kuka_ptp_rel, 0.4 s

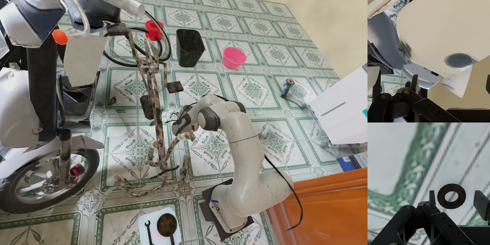R joints -2 75 1 -96 -3 176 -10, 587 -397 23, 10 2 -99, -17 99 0, 55. L joints 0 -34 38 -115 3 108 38, 357 734 829, 46 -1 -89, 3 100 0, 87. Camera 81 -3 1218, 39 -34 -86, -37 -91 19

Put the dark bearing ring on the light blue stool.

R: PTP_REL {A1 -0.05, A2 0.08, A3 0.01, A4 0.05, A5 -0.05, A6 0.00, A7 0.00}
R: GRIP(54.1)
L: GRIP(87.2)
